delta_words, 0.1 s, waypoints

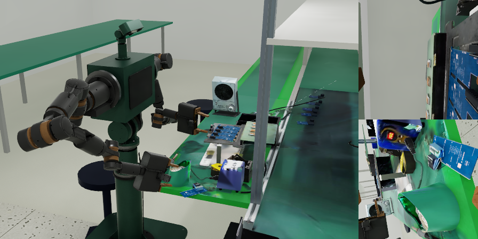R -27 749 1419, 74 41 53, -33 91 -24, 72. L 125 682 1809, 80 2 -60, -4 100 -2, 71. Camera 857, 0 34 94, 100 0 0

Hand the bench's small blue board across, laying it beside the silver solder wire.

R right 0 tipaway 0 open 1 L up 3 tipaway 0 open 1
